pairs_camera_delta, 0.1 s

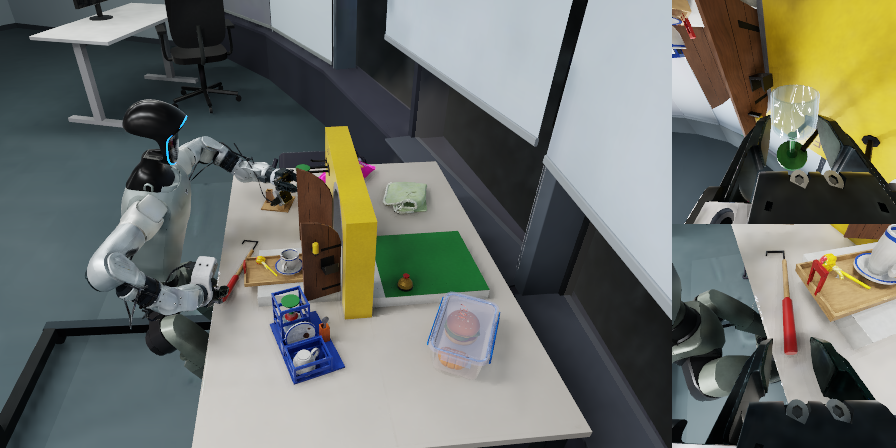R -305 170 1269, 22 1 98, 97 13 -22, 37. L -102 -117 1486, 82 29 -50, 57 -48 66, 47. Camera 909, 0 -82 -57

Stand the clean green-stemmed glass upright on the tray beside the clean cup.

R: position x=+0 y=+0 z=+0 grip=+1 | L: position x=-36 y=+13 z=-15 rotation rx=-2.2 ry=+3.6 rz=+5.7 grip=-44
